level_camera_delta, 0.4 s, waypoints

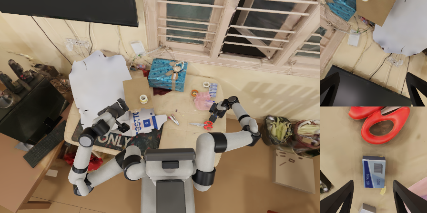R 375 1222 577, 0 100 0, -83 0 56, 52. L -238 798 430, -3 63 77, -84 40 -36, 89. Camera 1267, -2 88 47, 100 2 0

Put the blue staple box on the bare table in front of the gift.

R499523500500499499501
